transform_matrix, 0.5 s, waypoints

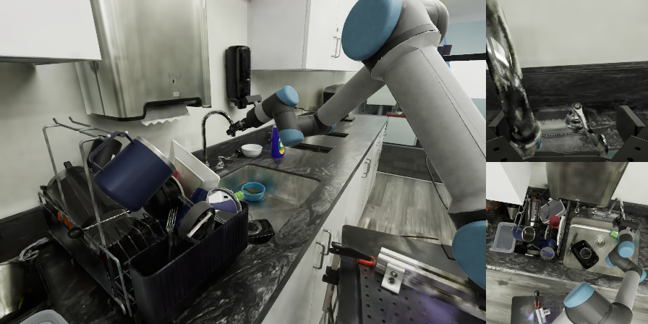R 824 -218 213, 85 -7 -53, -9 -100 0, 82. Camera 242 564 432, 54 -77 -35, -82 -57 -1
matrix: 0.526 -0.086 0.846 0.824 -0.043 -0.996 -0.074 -0.218 0.850 0.003 -0.527 0.213; gripper: 0.082

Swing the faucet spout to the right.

matrix: 0.529 -0.090 0.844 0.837 -0.045 -0.996 -0.078 -0.253 0.847 0.003 -0.531 0.208
